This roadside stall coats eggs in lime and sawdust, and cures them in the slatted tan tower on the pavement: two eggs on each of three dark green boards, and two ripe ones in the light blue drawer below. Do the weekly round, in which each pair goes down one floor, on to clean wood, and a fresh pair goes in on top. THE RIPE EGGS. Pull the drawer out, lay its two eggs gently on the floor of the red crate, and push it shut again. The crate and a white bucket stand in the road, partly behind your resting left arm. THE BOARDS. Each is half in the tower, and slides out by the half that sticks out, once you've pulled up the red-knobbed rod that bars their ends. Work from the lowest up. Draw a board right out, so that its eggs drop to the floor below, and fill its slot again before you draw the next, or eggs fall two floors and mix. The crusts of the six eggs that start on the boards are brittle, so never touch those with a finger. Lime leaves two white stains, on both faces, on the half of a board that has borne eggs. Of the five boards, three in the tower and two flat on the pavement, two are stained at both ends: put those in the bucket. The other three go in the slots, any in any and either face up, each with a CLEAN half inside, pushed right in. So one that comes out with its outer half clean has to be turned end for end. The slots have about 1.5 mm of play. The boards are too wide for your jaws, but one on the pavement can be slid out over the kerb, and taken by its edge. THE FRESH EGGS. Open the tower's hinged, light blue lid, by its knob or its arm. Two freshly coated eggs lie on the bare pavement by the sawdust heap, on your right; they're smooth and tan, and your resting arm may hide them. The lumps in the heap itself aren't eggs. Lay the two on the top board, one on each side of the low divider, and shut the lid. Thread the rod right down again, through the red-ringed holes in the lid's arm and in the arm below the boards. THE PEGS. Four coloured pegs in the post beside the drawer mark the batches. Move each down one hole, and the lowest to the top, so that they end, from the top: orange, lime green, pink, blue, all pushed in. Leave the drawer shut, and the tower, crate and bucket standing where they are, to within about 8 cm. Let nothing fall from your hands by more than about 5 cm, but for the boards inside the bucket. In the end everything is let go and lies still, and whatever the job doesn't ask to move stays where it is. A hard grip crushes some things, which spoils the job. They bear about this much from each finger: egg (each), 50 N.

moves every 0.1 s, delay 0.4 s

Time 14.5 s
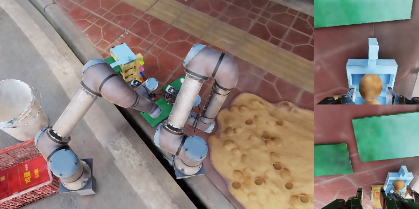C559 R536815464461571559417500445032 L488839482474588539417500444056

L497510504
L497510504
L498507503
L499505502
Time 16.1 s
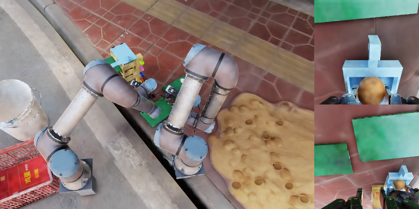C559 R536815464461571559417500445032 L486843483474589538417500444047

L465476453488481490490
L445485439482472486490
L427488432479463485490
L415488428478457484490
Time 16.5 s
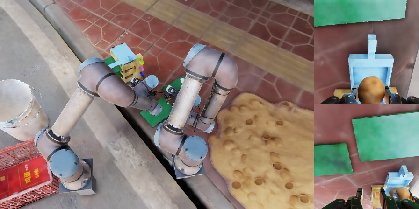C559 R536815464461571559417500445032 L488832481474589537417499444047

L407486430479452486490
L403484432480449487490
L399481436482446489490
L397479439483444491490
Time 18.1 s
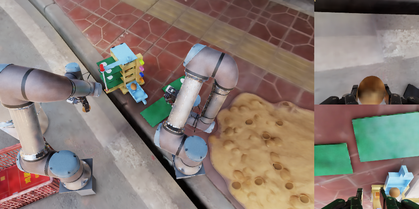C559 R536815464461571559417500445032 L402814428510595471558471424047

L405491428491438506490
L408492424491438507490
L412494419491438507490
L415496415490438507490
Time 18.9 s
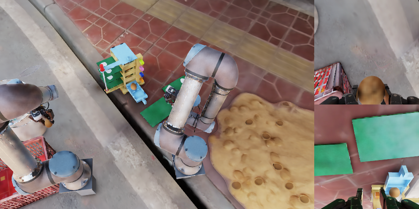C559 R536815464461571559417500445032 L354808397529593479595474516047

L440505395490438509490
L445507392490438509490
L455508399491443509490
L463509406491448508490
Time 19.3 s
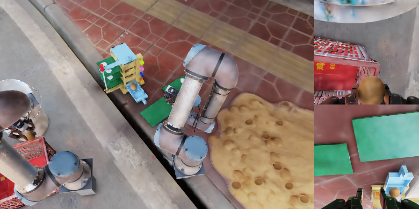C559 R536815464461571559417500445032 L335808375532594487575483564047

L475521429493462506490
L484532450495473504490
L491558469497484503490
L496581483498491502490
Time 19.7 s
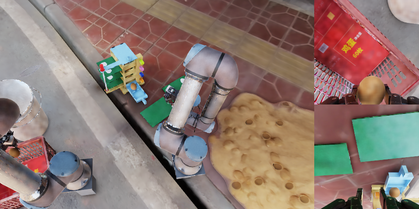C559 R536815464461571559417500445032 L321809351529596495536494593047

L498599491499496501490
L500611495
L501617497
L502620498
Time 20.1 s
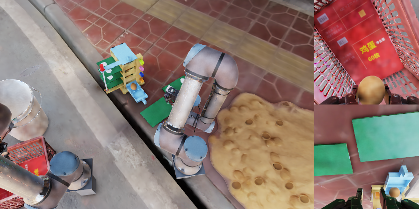C559 R536815464461571559417500445032 L316817337526596498510499599047

L501613498
L502606499
L502585499
L502567499
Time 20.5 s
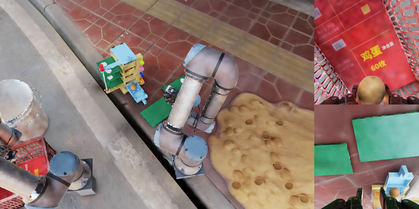C559 R536815464461571559417500445032 L315842336526597498508500600047

L501549499
L501538499
L500525499
L500516499
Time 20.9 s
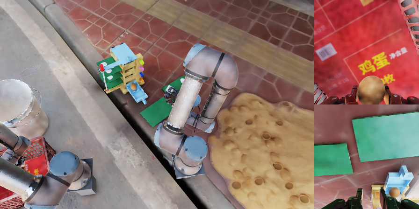C559 R536815464461571559417500445032 L315867336526597498508500600047

L500509500
L499504500
L499502500
hold
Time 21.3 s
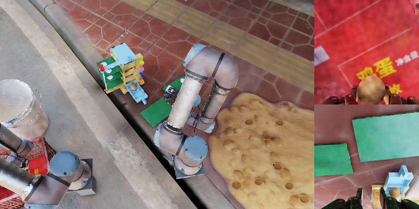C559 R536815464461571559417500445032 L316877336526597498508500600047

hold
hold
hold
L500499500500500500514
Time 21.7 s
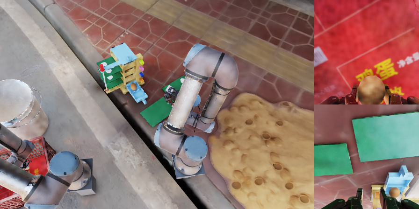C559 R536815464461571559417500445032 L316879336526597498508500600047

L500499500500500500514
L500485500500500500514
L500471500500500500514
L501443500500500500511
L501420500
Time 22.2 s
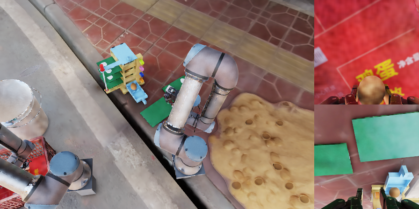C559 R536815464461571559417500445032 L316879336526597498508500600047

L501402499
L502391499
L502386499
L502383499
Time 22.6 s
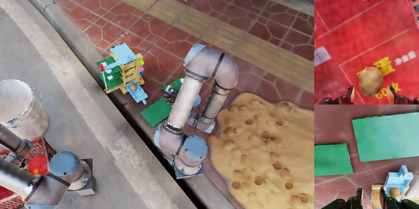C559 R536815464461571559417500445032 L315872336525597498508500600061

L503387499
L503391499
L505412505501503500500
L506431511502506500500
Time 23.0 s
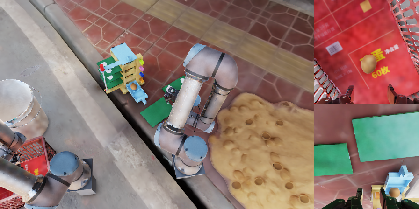C559 R536815464461571559417500445032 L315848336525597498508500600061

L513452537505519500500
L520467560508530500500
L530478581511542499500
L540485593512550499500
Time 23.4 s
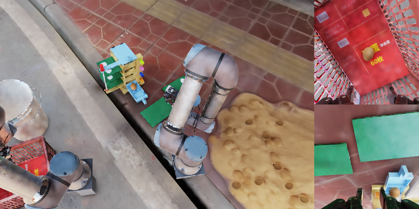C559 R536815464461571559417500445032 L315822336526597498508500600061

L549490598513555498500
L557493600513558497500
L563496598513559497500
L568498595512560496500
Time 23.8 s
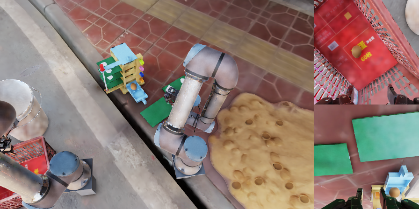C559 R536815464461571559417500445032 L319813348525597498529494595061

L574500590512561496500
L577502585511561496500
L581505580511561496500
L583507576510561496500
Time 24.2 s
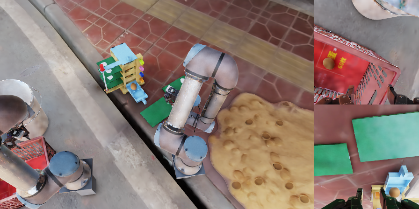C559 R536815464461571559417500445032 L332811372526597496569484571061

L586510571509561496500
L588511567509561496500
L589513565509562497500
L590514562508562498500
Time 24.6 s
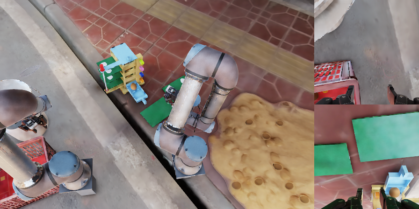C559 R536815464461571559417500445032 L350811393526596492594477526061

L591516560508562498500
L591518558508562499500
L592519556508562500500
L592521556508562501500
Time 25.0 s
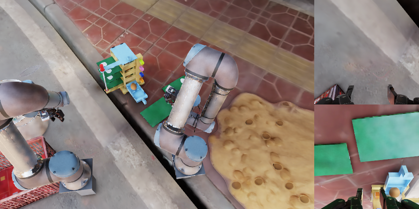C559 R536815464461571559417500445032 L370813409523596487593474475061

L593522556508561503500
L594523556508561504500
L595523558509561505500
L596523560510561506500
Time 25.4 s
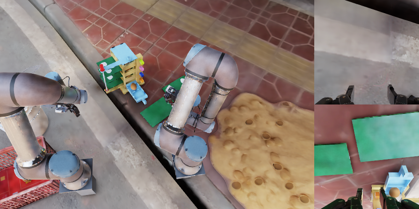C559 R536815464461571559417500445032 L392817423516597483568477431061

L597522563511560508500
L597521565511559510500
L596518568512556512500
L596515570513554513500
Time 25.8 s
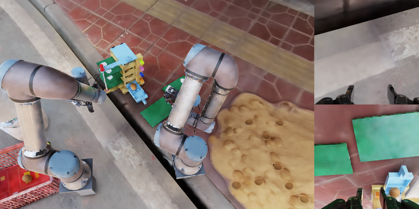C559 R536815464461571559417500445032 L414823437505599485526484405061

L595510573515551514500
L594506575516549515500
L592499577517546517500
L591494578518543518500
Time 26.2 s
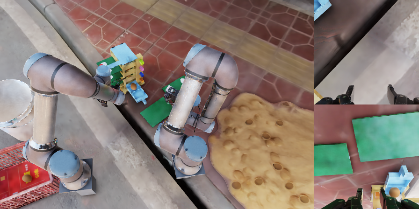C559 R536815464461571559417500445032 L436828452492600495478493403061

L583489574518538518500
L575485569517532517500
L553495556514524513500
L534507545510516510500
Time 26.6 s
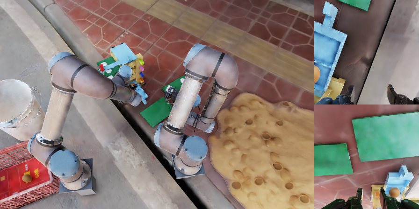C559 R536815464461571559417500445032 L458829470481597514441500419061

L516519533506510506500
L504528525503505503500
L500524517501503502500
L498518511
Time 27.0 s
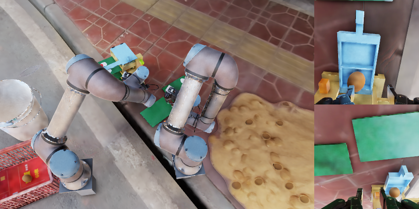C559 R536815464461571559417500445032 L476827487475591533421501439061

L498511506
L499506503
L499503501
hold
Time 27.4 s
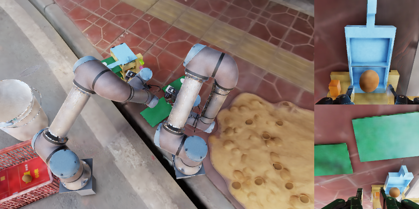C559 R536815464461571559417500445032 L479832494474589538417500444061

hold
hold
hold
hold
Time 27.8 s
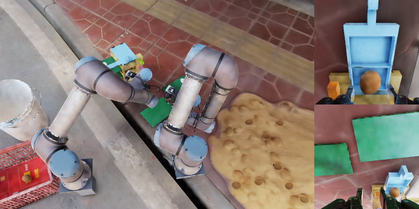C559 R536815464461571559417500445032 L478834495474589538417499445061

L499503501
L498506503
L497510504
L496513505
L497513505
L497512505
L497511505
L497510505
